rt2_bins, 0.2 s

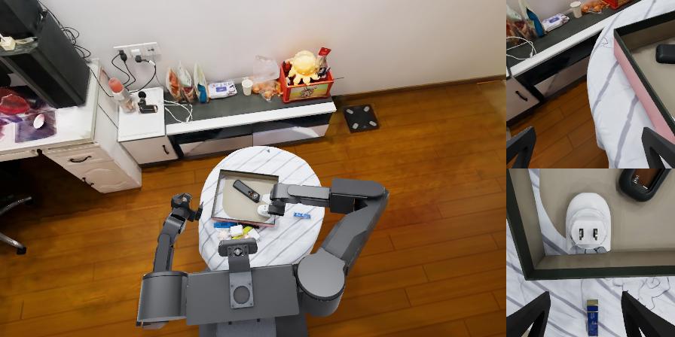R 332 -153 104, 0 2 -100, 97 -24 -1, 60. L 399 212 108, 80 -31 -52, -45 -88 -17, 90. Camera -14 -35 1238, 43 -3 -90, -8 -100 -1

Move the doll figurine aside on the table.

0 121 86 124 127 127 130 142 117 121 129 139 134 98 37
